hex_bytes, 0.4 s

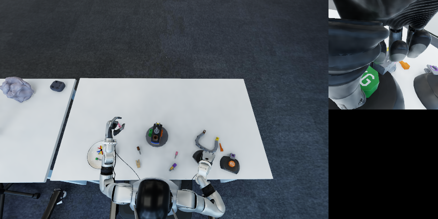R 267 1046 215, -22 97 10, 40 0 92, 37, tips -39 69 131, -37 119 130, -32 75 77, -47 78 73, -57 81 60. L -217 843 377, 85 -2 52, -45 -52 72, 30, tips 13 76 132, 11 119 131, 14 81 76, 29 84 75, 42 84 66. Camera 1121, 2 88 48, 100 -2 0

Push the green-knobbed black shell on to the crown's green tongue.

C758AB75D5E8702357FFF80080080080080080080080080080080080080080080080080080080080080098C800800800800800800800800800800800800800800800
